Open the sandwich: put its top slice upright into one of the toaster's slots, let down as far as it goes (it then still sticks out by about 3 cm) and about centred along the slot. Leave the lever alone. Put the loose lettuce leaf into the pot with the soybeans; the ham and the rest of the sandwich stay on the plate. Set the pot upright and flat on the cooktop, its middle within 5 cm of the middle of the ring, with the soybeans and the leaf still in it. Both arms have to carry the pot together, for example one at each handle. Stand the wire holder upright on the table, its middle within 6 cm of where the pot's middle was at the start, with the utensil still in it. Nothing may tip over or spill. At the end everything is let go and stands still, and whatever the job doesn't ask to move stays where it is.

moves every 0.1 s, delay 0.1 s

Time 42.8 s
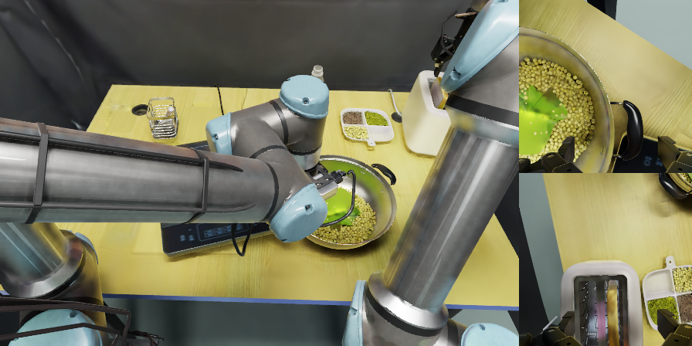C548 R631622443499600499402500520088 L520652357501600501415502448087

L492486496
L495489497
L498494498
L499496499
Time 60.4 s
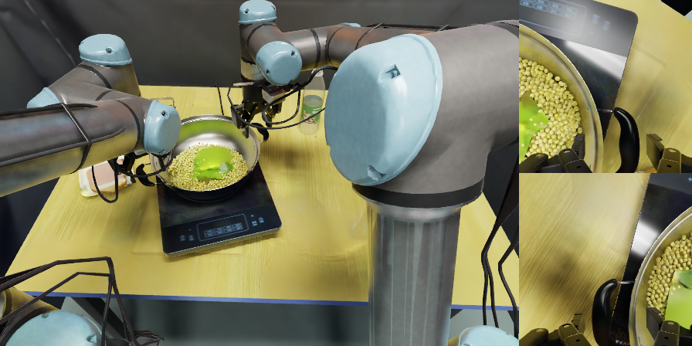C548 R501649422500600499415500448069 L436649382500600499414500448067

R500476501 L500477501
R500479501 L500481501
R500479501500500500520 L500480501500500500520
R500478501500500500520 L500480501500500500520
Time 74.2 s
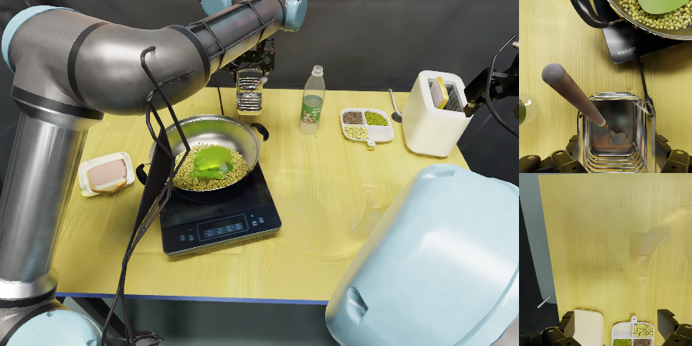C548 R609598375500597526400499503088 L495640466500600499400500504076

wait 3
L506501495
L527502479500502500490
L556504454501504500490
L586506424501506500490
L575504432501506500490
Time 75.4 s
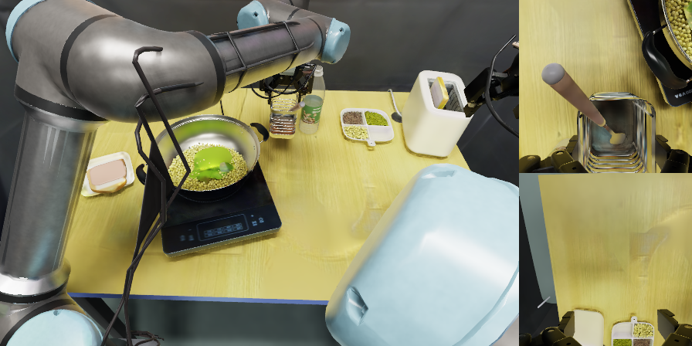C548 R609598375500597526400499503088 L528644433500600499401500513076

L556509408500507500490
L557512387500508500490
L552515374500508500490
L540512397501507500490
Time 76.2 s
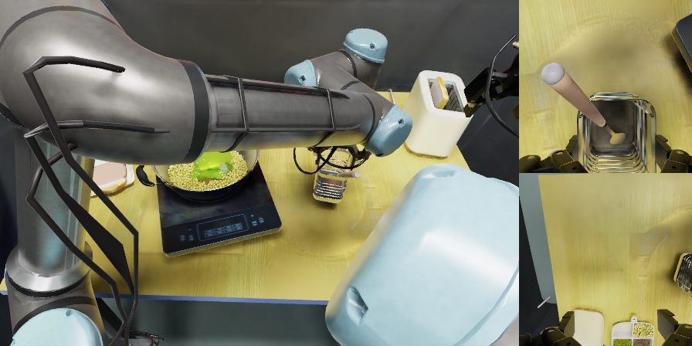C548 R609598375500597526400499503088 L549650385499600500403500524076

L506504465
L503501482
L502499491
L501499496
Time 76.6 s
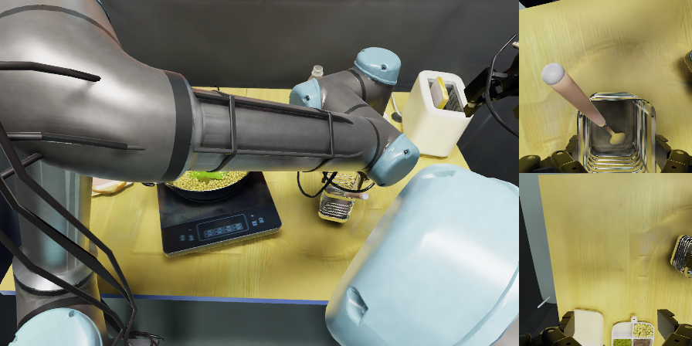C548 R609598375500597526400499503088 L550652377499600499403499526076

L501498498
hold
hold
hold
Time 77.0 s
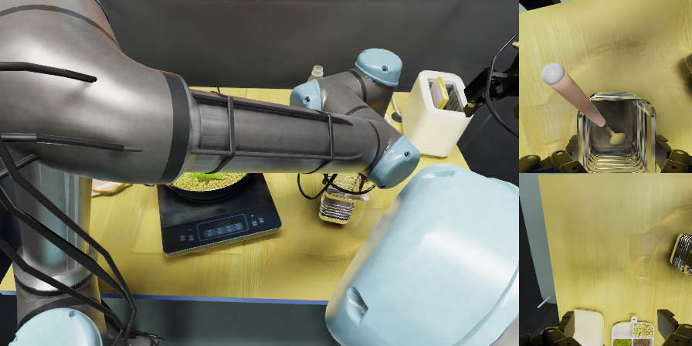C548 R609598375500597526400499503088 L551651376499600499403500526077

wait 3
L499506501
L499512501
L500518501
L499524500
L499523500
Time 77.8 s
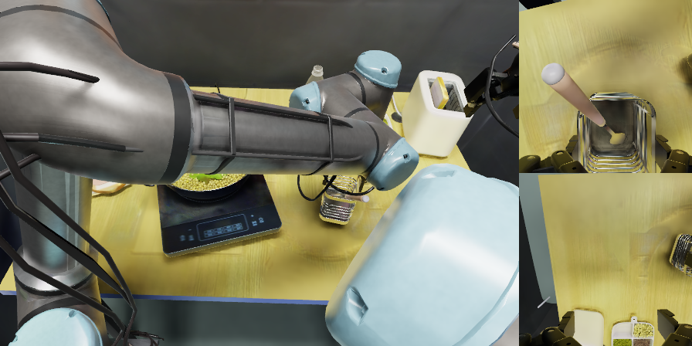C548 R609598375500597526400499503088 L551654376500600500403500526077

L499520500
L499515500
L499510500
L499507500500500500514
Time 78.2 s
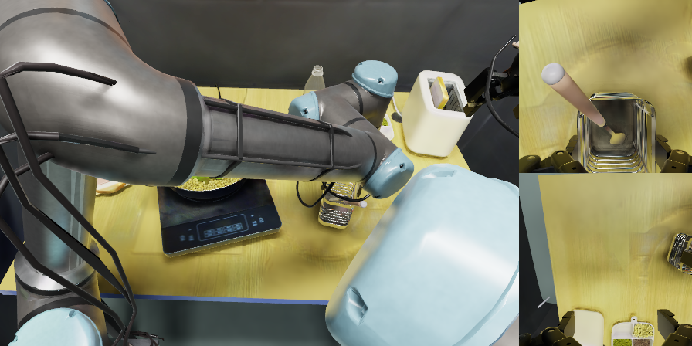C548 R609598375500597526400499503088 L551658376500600500403500526077

L499505500500500500511
L499503500500500500511
L499503500500500500511
L499502500500500500510
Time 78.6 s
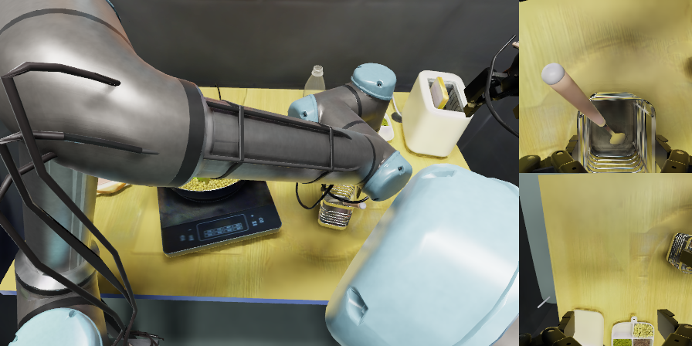C548 R609598375500597526400499503088 L551658376500600500403500526088

hold
hold
hold
hold
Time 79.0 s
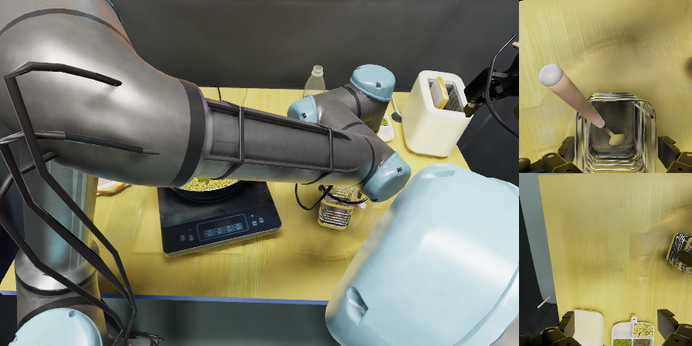C548 R609598375500597526400499503088 L550659376500600500403500526087

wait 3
L500493500
L500487500
L501481501
L501476501
L501474501
L501474501
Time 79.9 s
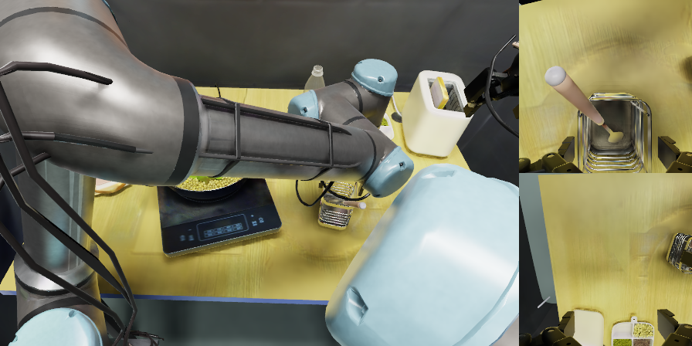C548 R609598375500597526400499503088 L550655376500600500403500526087

L501473500
L501473500
L501473500
L501473500
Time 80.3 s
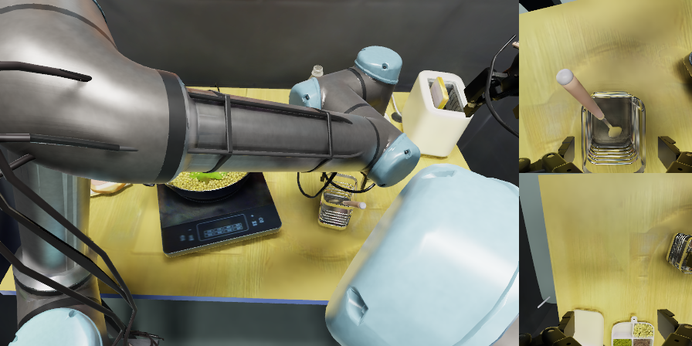C548 R609598375500597526400499503088 L550649376500600500403500526087

L501473500
L501473500
L501479500
L501485500
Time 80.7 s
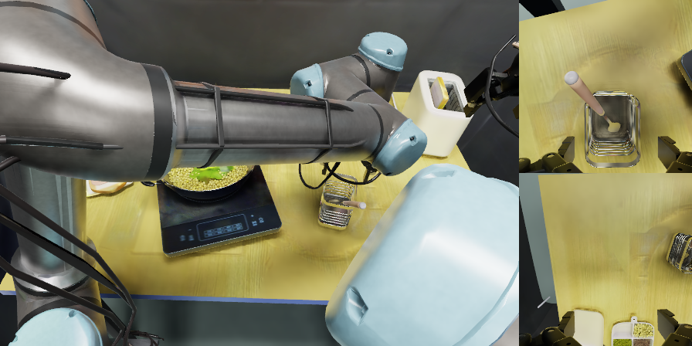C548 R609598375500597526400499503088 L550643376500600500403500526087

L501491500
L501495500
L500497500
hold
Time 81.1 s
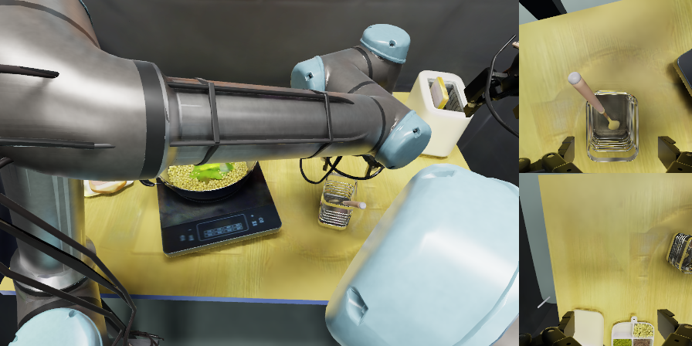C548 R609598375500597526400499503088 L551641376500600500403500526087

hold
hold
hold
hold
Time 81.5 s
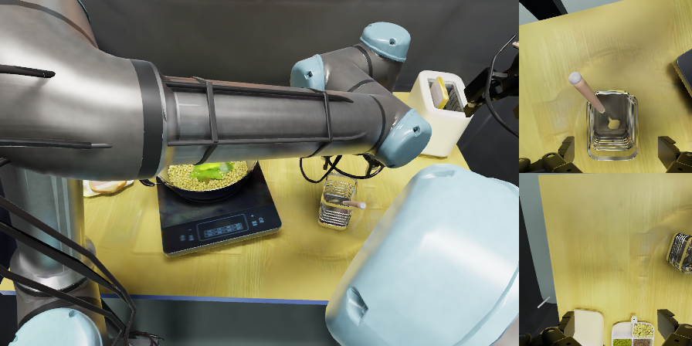C548 R609598375500597526400499503088 L551640376500600500403500526087

hold
hold
hold
hold
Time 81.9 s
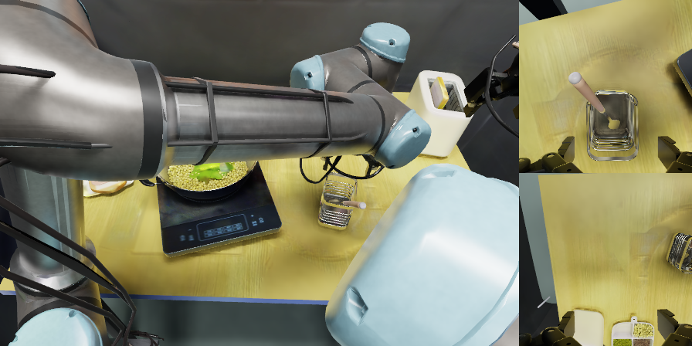C548 R609598375500597526400499503088 L550641376500600500403500526087

hold
hold
hold
hold
